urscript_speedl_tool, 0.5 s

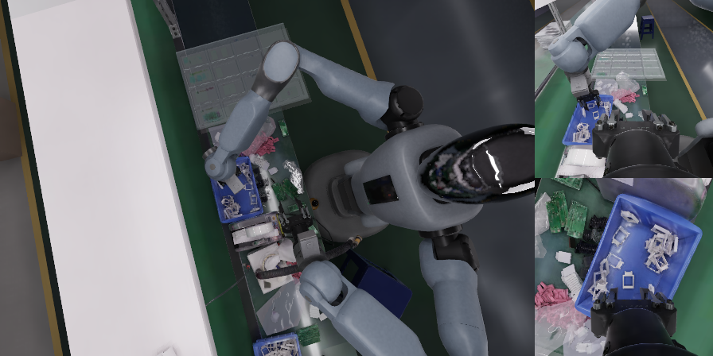R -142 1139 149, 0 100 -1, -79 0 -61, 45. L 68 878 45, -20 71 68, 96 0 28, 47. Camera 1200, 0 99 13, 100 0 0

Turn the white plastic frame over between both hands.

speedl(in_tool([-0.003, 0.001, 0.046, 0.00, -0.01, 0.00]), a=5) # right
rq_move(161) # right
speedl(in_tool([0.000, 0.000, 0.000, 0.00, 0.00, 0.00]), a=5) # left
rq_move(142) # left
